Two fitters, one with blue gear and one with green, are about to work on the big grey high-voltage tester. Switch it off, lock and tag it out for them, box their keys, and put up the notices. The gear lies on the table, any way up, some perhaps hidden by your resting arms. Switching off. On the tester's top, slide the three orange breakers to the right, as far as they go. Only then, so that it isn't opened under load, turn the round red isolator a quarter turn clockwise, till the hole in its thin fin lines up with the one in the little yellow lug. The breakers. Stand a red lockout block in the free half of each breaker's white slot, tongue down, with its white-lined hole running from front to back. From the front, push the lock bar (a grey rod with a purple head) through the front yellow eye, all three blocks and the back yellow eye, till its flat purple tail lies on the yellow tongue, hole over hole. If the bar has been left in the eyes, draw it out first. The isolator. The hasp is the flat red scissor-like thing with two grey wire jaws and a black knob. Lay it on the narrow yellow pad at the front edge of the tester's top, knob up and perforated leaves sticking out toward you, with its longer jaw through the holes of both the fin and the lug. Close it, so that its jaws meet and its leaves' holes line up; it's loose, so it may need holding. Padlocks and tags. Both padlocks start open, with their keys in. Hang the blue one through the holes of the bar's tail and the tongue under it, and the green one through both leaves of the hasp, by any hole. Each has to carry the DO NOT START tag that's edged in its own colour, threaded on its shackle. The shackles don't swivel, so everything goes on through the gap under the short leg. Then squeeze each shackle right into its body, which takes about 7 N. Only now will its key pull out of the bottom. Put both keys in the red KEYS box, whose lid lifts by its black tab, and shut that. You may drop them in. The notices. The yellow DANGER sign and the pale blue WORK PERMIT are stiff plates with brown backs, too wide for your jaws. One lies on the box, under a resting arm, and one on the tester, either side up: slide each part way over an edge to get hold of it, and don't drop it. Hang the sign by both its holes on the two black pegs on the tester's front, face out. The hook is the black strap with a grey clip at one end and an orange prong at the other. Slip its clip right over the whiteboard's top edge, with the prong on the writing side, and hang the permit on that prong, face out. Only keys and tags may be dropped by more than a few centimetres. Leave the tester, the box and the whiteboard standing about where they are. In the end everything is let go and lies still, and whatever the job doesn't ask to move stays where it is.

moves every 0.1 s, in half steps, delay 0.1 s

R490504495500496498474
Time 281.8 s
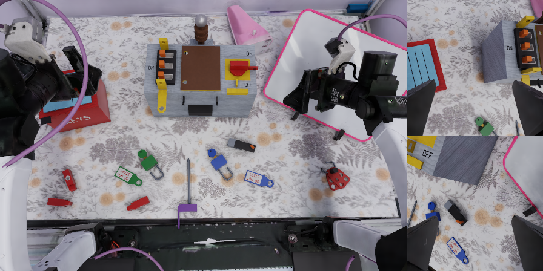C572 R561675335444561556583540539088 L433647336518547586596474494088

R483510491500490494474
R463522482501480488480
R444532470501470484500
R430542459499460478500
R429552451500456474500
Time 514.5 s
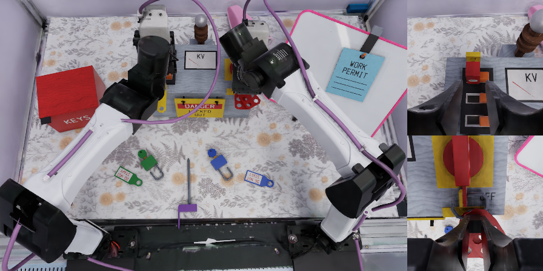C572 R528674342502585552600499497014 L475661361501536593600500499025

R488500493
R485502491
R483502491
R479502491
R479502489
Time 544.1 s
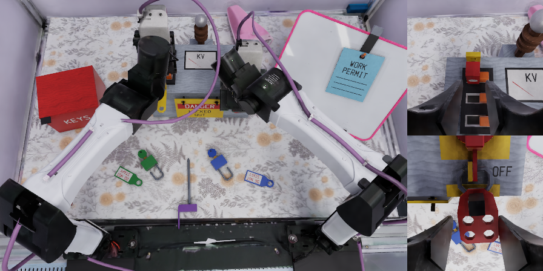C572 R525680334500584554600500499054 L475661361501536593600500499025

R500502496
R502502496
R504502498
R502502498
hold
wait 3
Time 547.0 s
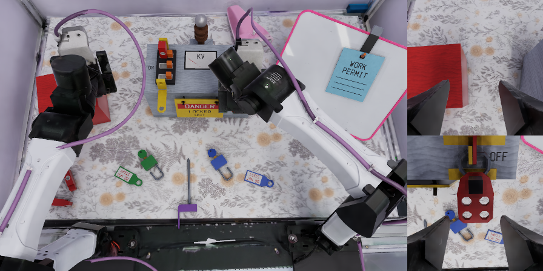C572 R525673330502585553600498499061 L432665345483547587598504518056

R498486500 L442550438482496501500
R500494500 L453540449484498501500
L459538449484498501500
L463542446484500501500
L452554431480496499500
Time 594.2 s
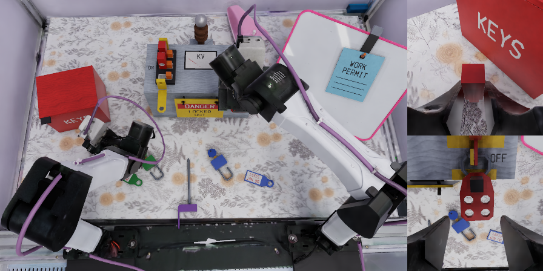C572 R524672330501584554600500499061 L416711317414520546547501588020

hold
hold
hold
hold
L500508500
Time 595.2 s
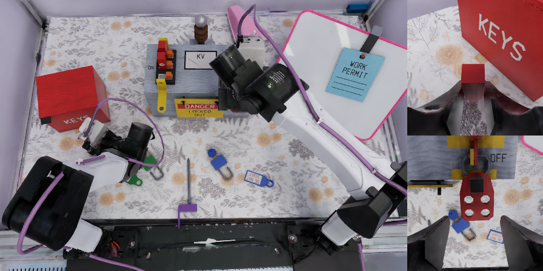C572 R524672330501584554600500499061 L416712317413519546547499588020

L498530500
L498528500
L498522498
L498518498
L496516498
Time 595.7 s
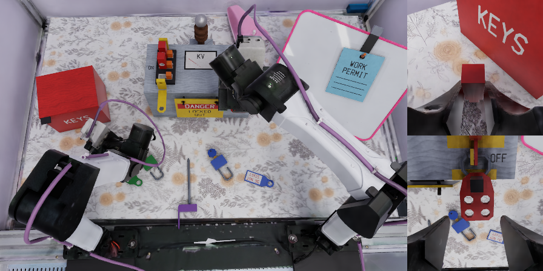C572 R524672330501584554600500499061 L416714318413518547547499588020

L496516498
L496514496494498502490
L498514496494500502490
L498512498
L500506500
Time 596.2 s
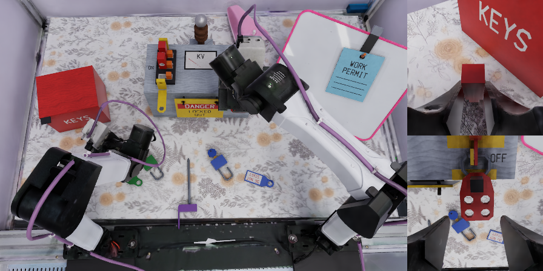C572 R524672330501584554600500499061 L416716317413519546547502588020

hold
hold
hold
L500500502500500498517
L500500502500500498517
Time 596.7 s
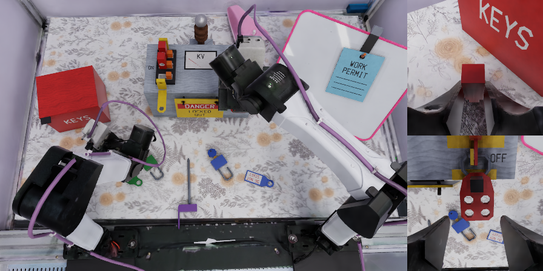C572 R524672330501584554600500499061 L416716317413519546547502588020

L500500502500500498515
hold
hold
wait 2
L512488495
L525474490
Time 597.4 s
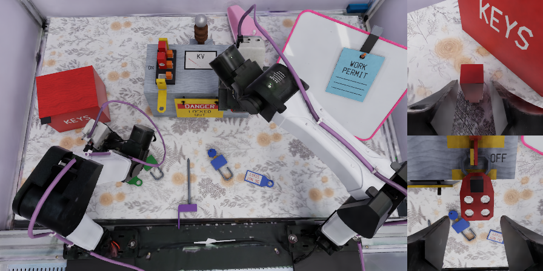C572 R524672330501584554600500499061 L416716317413519546547502588036

L539458482500500498521
L548444477500498498521
L535454460486494493515
L518470443471490488500
L500490432455486485500
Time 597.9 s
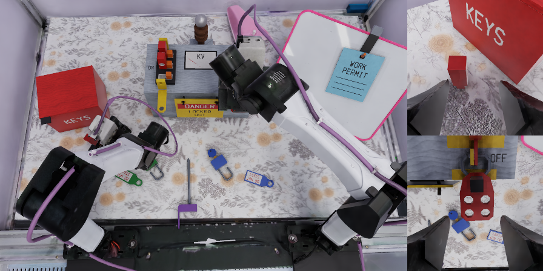C572 R524672330501584554600500499061 L424709317414524546547499588056

L496500430449484481500
L494502435449486477500
L494502441450486473500
L489504447450490469500
L493508451446494466500
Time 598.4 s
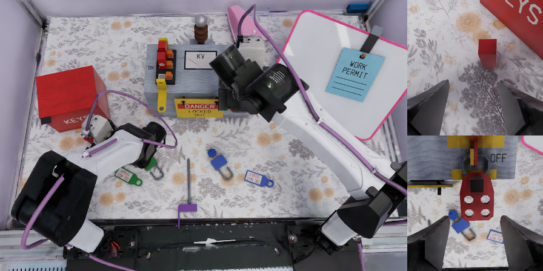C572 R524672330501584554600500499061 L423710307415545529540517590056

L497510456446502462500
L503512460448506461500
L504510466451512457500
L510508473457516455500
L513506479461522453500
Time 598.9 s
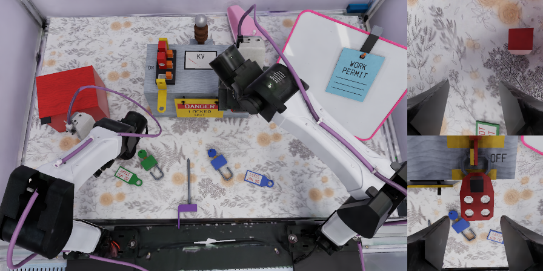C572 R524672330501584554600500499061 L421713300428568511544533584056

L517502483465526452500
L519498487469530450500
L519496487473532448500
L520492493479536449500
L522490497483540447500
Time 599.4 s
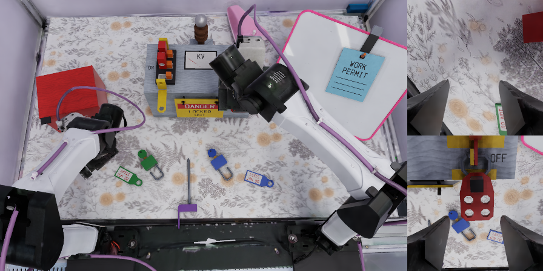C572 R524672330501584554600500499061 L421713296447585503560534573056

L522488503489544449500
L521488509495548450500
L519484517505552452500
L519482521511554455500
L516482525517554457500
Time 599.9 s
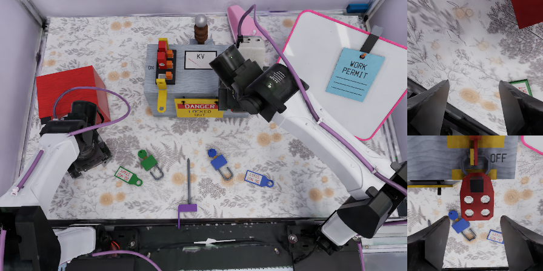C572 R524672330501584554600500499061 L421712295476597506582517555056

L517484523519556461500
L514484525522558463500
L515482523526558466500
L512478525530560468500
L513478523532560470500
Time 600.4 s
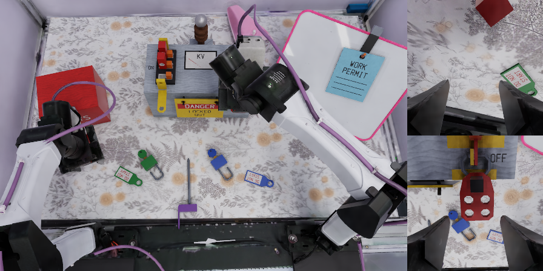C572 R524672330501584554600500499061 L420709298498598520595496532056

L512476525536560472500
L512474527540558476500
L510470531545558481500
L510468533549556485500
L508468535551556489500
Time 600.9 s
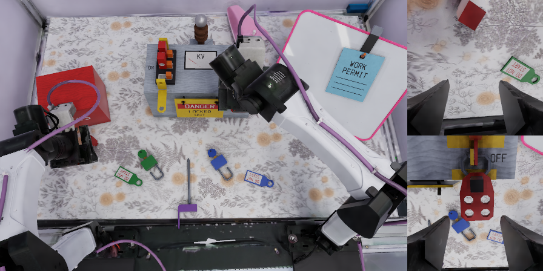C572 R524672330501584554600500499061 L418704301516592536598482504056

L506468536553554491500
L506466538554554495500
L503466540556552500500
L505466542560550504500
L505466544560550506500
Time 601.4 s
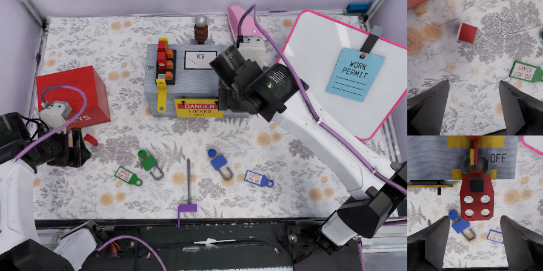C572 R524672330501584554600500499061 L415700306526581553596484477056

L509476547558546506500
L511484549552540507500
L515490541542532505500
L516492535532524502500
L516494529524518500500
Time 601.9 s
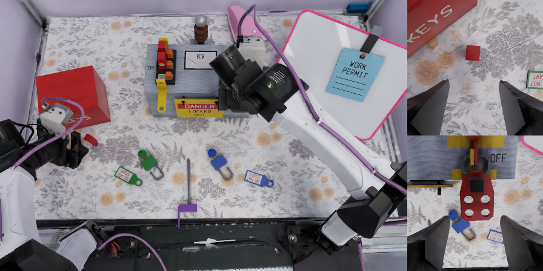C572 R524672330501584554600500499061 L415700311532570563591496459056

L518500525518514497500
L521508521514512495500
L521510519512510493500
L521508517510510493500
L523502516510510493500
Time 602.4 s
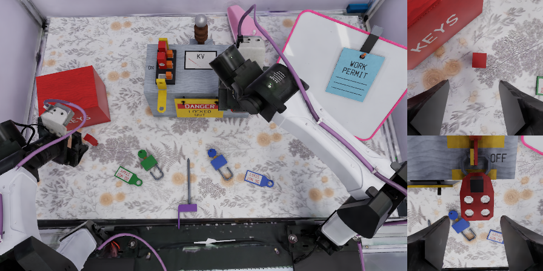C572 R524672330501584554600500499061 L414701313531568566591499458056

L523498514508510493500
L523498512508510493500
L523498510507510490500
L521500509507508490500
L520500507507508490500
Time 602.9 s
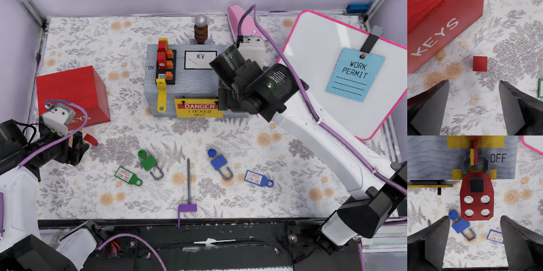C572 R524672330501584554600500499061 L414701314532567566590500456056

L516498505504506494500
L510496503504504496500
L506496502
hold
hold
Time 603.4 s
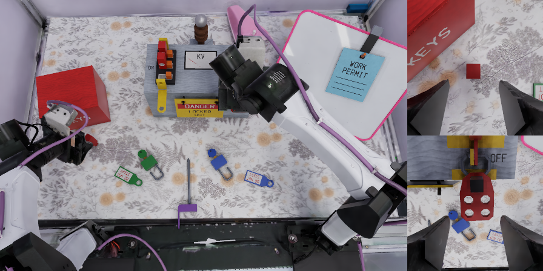C572 R524672330501584554600500499061 L417701315537564567588498453056

hold
hold
L500514504
L501528508
L503538512
L501540516498500500500
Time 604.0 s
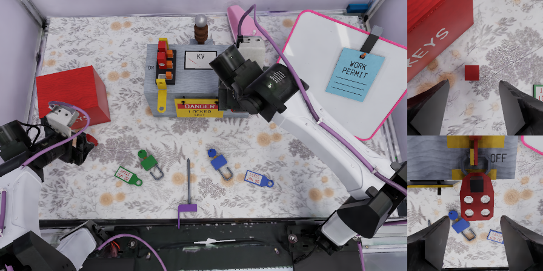C572 R524672330501584554600500499061 L418703315538564567588498452056

L497528518
L493520518
L495516516
L495518512
L495520512
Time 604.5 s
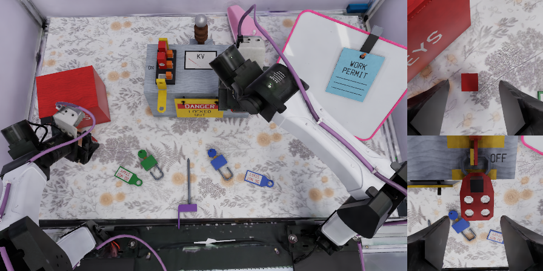C572 R524672330501584554600500499061 L419708317540563566587497451056

L493520512
L493520510500496504500
L492514507498496506500
L490510505498496506500
L488506505498496506500
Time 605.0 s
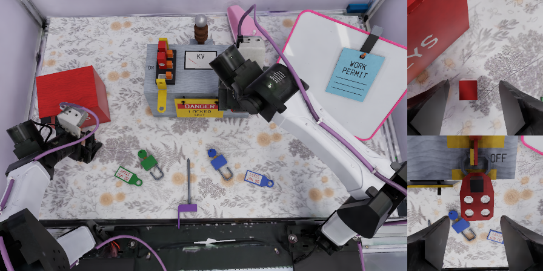C572 R524672330501584554600500499061 L420711318540563566587497450056

L486506503498494506500
L486506503498494506500
L486506503498494506500
L488506501498496504500
L492504499
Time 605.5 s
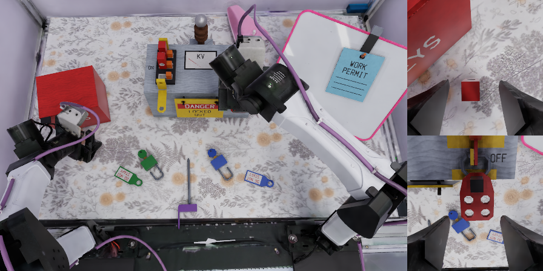C572 R524672330501584554600500499061 L419711319539564567587498452056

L496502500
L496498502
hold
hold
hold
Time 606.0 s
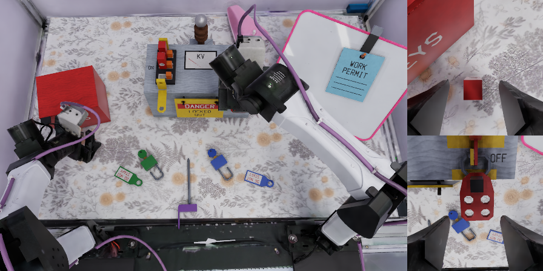C572 R524672330501584554600500499061 L419712318538565566588498452056

L500498502500500500460
L500498502500500500460
L500498502500500500463
L500498502500500500490
L500498500500500500491
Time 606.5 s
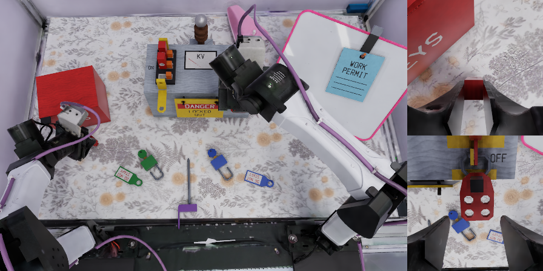C572 R524672330501584554600500499061 L419712318538565566588498452018

L500498500500500500491
hold
L500480500
L500462500
L500438500
L498418502
L515414511492496501490
L535424516476492498490
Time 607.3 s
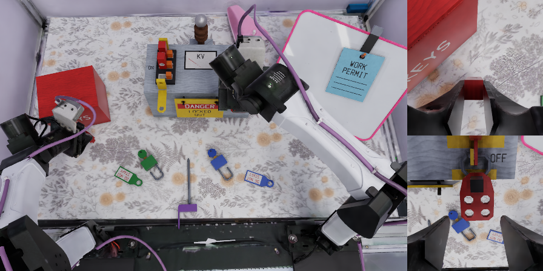C572 R524672330501584554600500499061 L418702320537564567588499453018

L568430526462486502490
L586434530454480505490
L588436538457470509490
L576436541465462514490
L557430550479454517490
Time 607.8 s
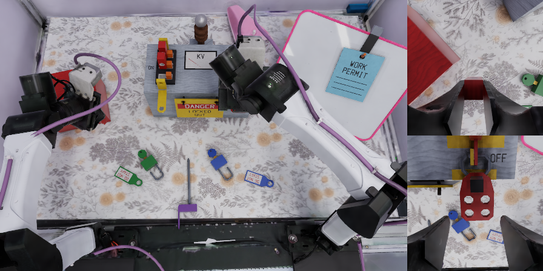C572 R524672330501584554600500499061 L436685331532576556589495455018

L546420559493452520490
L546414563505450516490
L552410563511450515490
L556406558519450509490
L561400556524450506490
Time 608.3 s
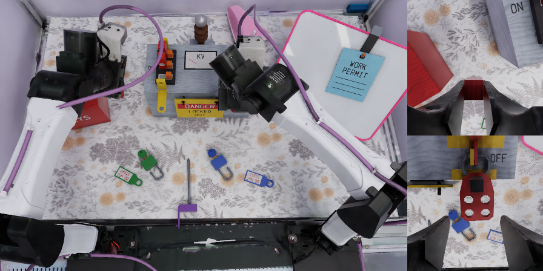C572 R524672330501584554600500499061 L451668345514576563597504474018

L557416542524454502490
L556432532520460497490
L553450521518466495490
L557468514513472491490
L560478508511478489490
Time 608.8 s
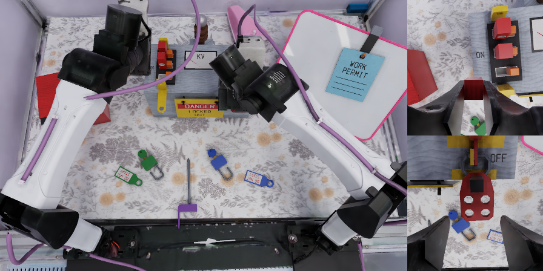C572 R524672330501584554600500499061 L466656351504568573600503492018

L552484505509484491490
L530504504506486492490
L510516507506488496490
L497522508506490498490
L495528508506492500490
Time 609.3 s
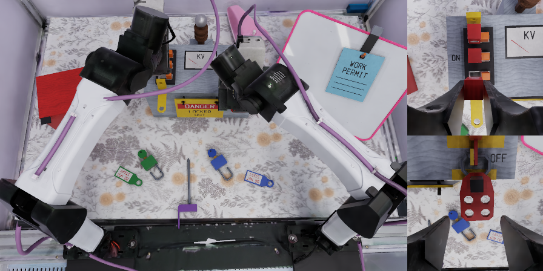C572 R524672330501584554600500499061 L474658351504568573600499496018

L498514506508494501490
L497502508510494499490
L497496508512496499490
L498498506512496499490
L496502504510496501490
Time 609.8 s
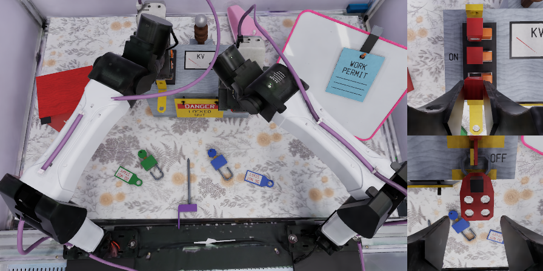C572 R524672330501584554600500499061 L474664351503569572600499498018

L494496502510496501490
L496488502512496499490
L494486500510496501490
L494488498510496501490
L494486498508496501490
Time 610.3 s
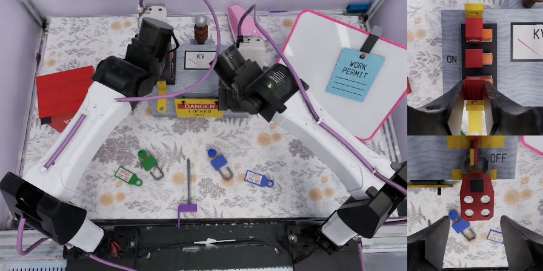C572 R524672330501584554600500499061 L474666352502568573600499498018

L494486498508496501490
L494484496508498501490
L494484496508498501490
L494484496506498500490
L496486498
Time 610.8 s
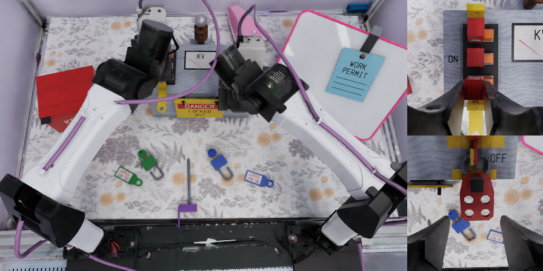C572 R524672330501584554600500499061 L473665351501567575600499499018

L500494502
hold
L502502504
L502502504
L502500504
L502502504
L502500504
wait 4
L504500502
L506502502
L508502503
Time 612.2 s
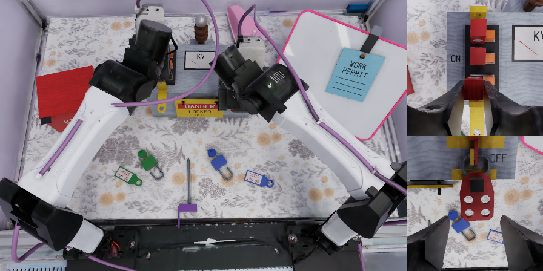C572 R524672330501584554600500499061 L473664351501566576600499499018

L508504501
L510504499
L510504499502502500490
L508502499
L504504498
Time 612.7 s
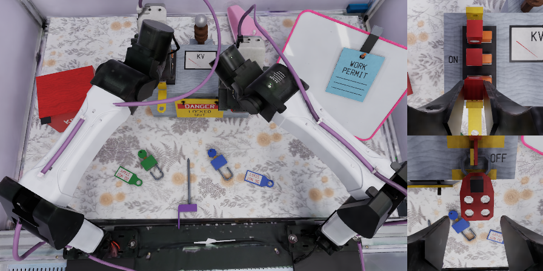C572 R524672330501584554600500499061 L474664351502565576600499499018

L502506498
L502510496
L502512496
L502516494
L503518492
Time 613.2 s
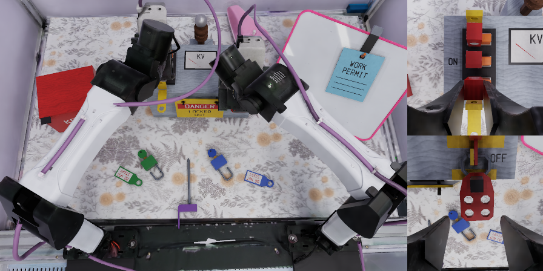C572 R524672330501584554600500499061 L474664352501564577600499499018

L503518490
L503516490
L503516488
L503518490
L503522490
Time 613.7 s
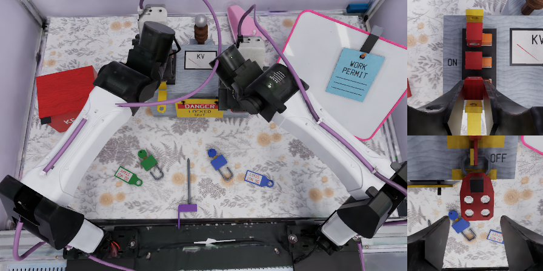C572 R524672330501584554600500499061 L474666352501564577600499500018

L503522490
L501526490
L501526490
L503526490
L503526492
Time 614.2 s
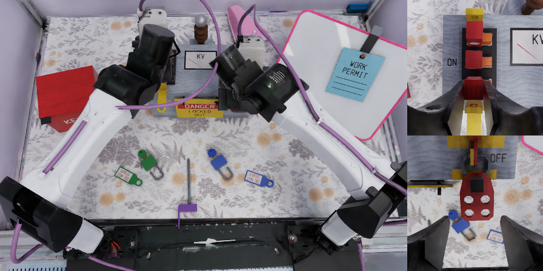C572 R524672330501584554600500499061 L474666352501563577600499500018

L503526492494502502490
L503526492494502502490
L503526492494502502490
L503526492494502502490
L503526492494502502490
L501526492492502501490
L500526494492502501490
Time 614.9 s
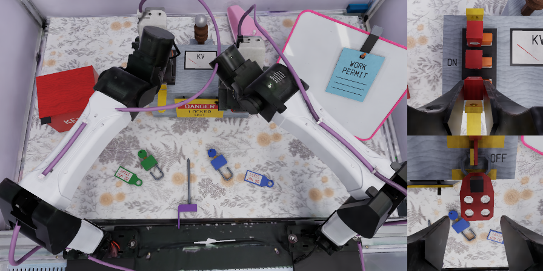C572 R524672330501584554600500499061 L474666352501562578600499500018

L500524494492502501490
L500526494492502501490
L500524494492502501490
L500526494492502501490
L500524494492502501490
L500526494492502501490
L500524494492502501490
L502518494492502501490
L502510494490502501490
L504502494492502501490
L504496496492502501490
L504496496492502501490
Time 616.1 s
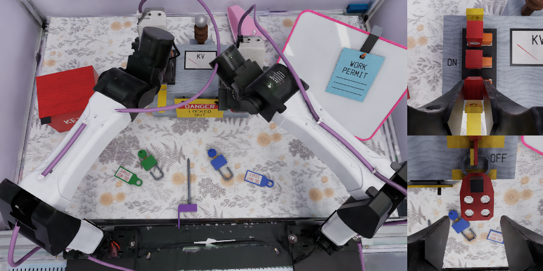C572 R524672330501584554600500499061 L474666352501562578600499500018

L504496494492502501490
L504498494494502502490
L505500492494502500490
L505500492
L505498492
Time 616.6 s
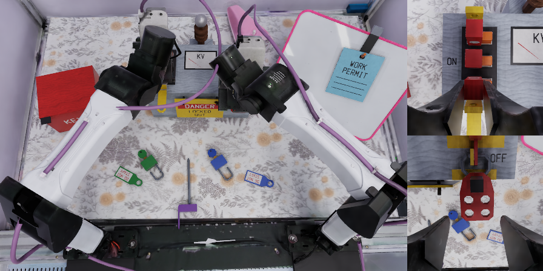C572 R524672330501584554600500499061 L474667352501564577600500500018

L505498492
L505500492
L505502492
L503504490
L503508490
L501510492
L501508492
L499508492
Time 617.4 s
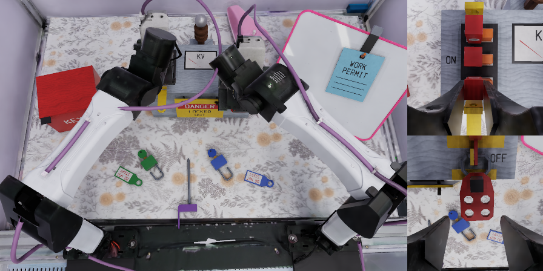C572 R524672330501584554600500499061 L474669351501564577600500499018

L499502492
L499498492
L499498492
L499498492
L499498492
L499498492
L499498492
L499498492
L499498492
L499498492
L498498494
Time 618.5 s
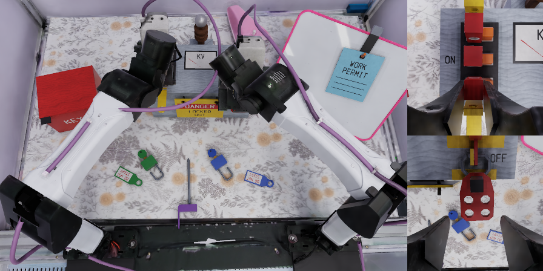C572 R524672330501584554600500499061 L474670351501564577600500499018

L498498494
L498498494
L498498494
L500498494
L500498494
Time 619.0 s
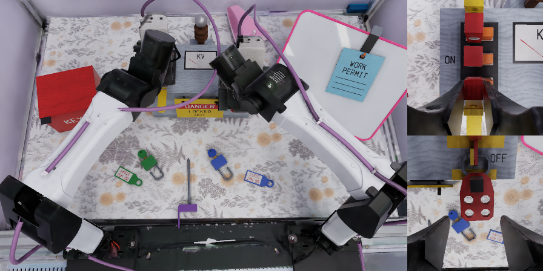C572 R524672330501584554600500499061 L474670351501564577600499499018

L500498494
L500498494498500502514
L500498494498500502508
L500498494498500502506
L501490510506498500500
L501484520510496499500
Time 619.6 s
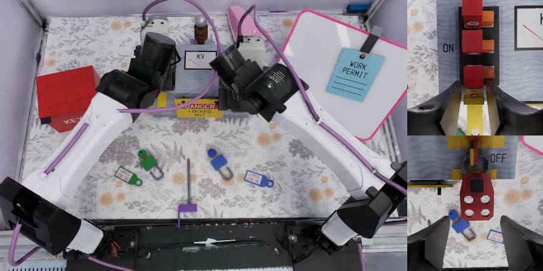C572 R524672330501584554600500499061 L474671348502569573600499497026

L501482522512496499500
L501482522512496499500
L501470512510496499500
L500458500508496501500
L497442484506498500520
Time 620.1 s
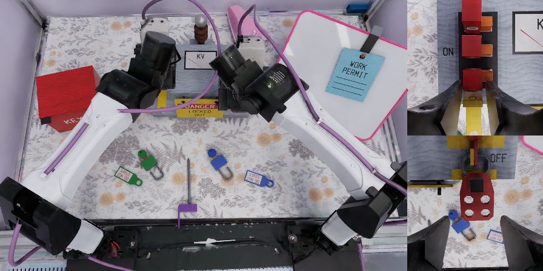C572 R524672330501584554600500499061 L475670349502566575600499498026

L494432470502498502520
L460430467507506510515
L430428471513514519500
L403456482516518529500
L390486491514520537500
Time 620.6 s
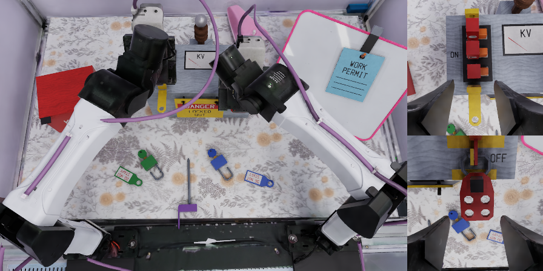C572 R524672330501584554600500499061 L470652346504557582600500495045

L402518502510520539500
L415536511505522540500
L421540513505524542500
L423536511508524539500
L419528507509524541500
